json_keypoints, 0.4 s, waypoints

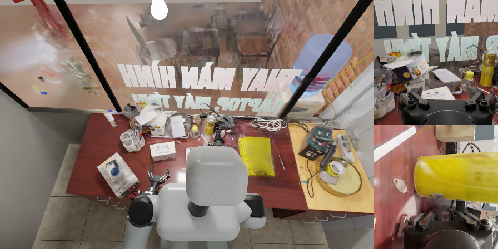R 719 -189 11, 94 -6 -33, 33 2 94, 22. L 297 211 239, 95 -16 -26, -17 -99 -1, 89. Camera -120 22 1423, 52 3 -86, 2 -100 -2
{"right": {"points": [606.0, -182.5, 50.5, 712.1, -189.7, -9.0, 726.0, -188.7, 30.6]}, "left": {"points": [182.3, 230.2, 269.5, 287.7, 157.4, 238.2, 305.7, 265.3, 239.2]}}

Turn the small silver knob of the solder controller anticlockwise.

{"right": {"points": [601.5, -181.1, 57.1, 706.8, -188.1, -3.4, 720.9, -187.3, 34.4]}}
